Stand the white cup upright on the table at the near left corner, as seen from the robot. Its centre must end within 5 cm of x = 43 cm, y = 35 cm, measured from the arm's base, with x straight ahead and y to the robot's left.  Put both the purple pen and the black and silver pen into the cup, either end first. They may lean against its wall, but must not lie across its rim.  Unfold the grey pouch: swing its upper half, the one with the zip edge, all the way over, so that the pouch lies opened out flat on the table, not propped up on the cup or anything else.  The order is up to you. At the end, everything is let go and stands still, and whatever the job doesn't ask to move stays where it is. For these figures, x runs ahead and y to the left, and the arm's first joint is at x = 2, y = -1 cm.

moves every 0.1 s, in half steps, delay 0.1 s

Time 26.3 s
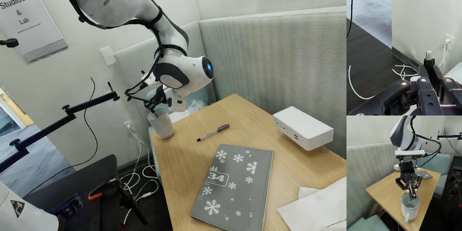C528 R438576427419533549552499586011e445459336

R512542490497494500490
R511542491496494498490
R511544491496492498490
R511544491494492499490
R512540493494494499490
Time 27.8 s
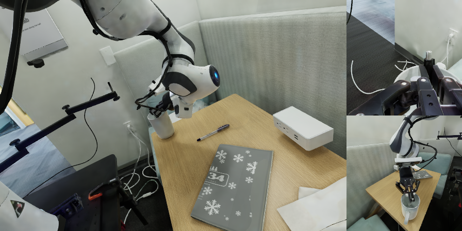C528 R439584426418534547549499587011e448466338

R499494498
R500496497
R499496496
R500496497
R499496498
R499496498
R499496498
R499496498
R499496498
R499496498
R499496498
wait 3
R497500497
hold
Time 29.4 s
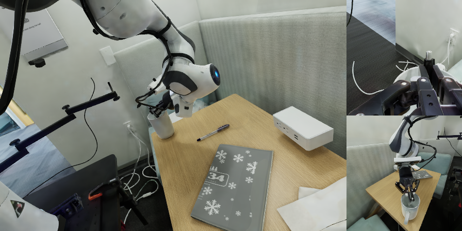C528 R440584426418534546549500587011e448466338

R499498498500500500514
R500498500500500500512
R500494500500500500513
R500494500
R515462490499498496500
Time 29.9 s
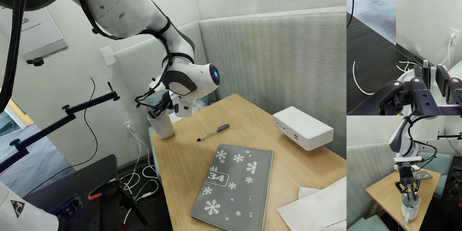C528 R439583426418534546549500587024e447465338

R532430482498496491500
R550430467497490477500
R561444455495482465500
R564472448493478457500
R561494448492476455500
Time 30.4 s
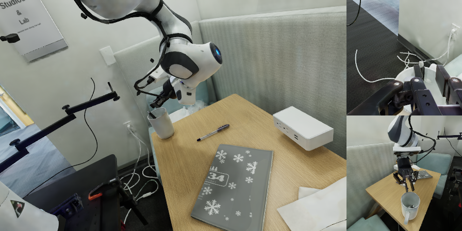C528 R447574422420543541544496590024e444457336

R560516451492476452500
R561532455492476449500
R561542461495474450500
R561544461495474450500
R561548461495472450500
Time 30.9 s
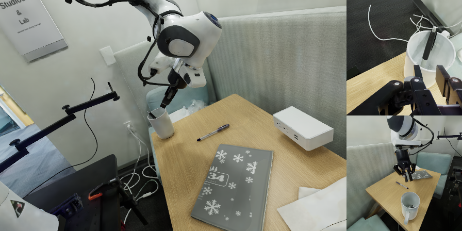C528 R459576412431567527529492595024e439450335

R561550461497472448500
R558554463497470448507
R556556464497470448507
R552558465495470450505
R550560467496470451500
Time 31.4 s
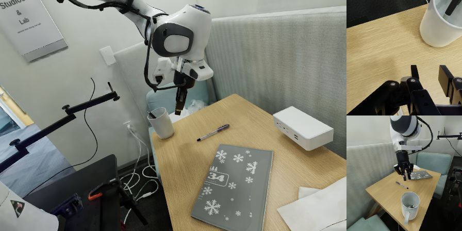C528 R471585404451586514511490599031e435447338

R547564469496470451500
R546566471496470451500
R539570476495470453500
R533568481495470455500
R524558488495476465500
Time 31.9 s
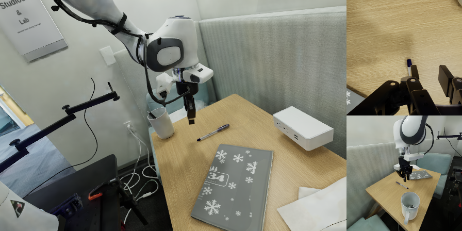C528 R480596398478597504493494600031e432446342

R517556496497482474500
R514552501499486480500
R514548504499488483500
R513546503499490486500
R512542506498492488500
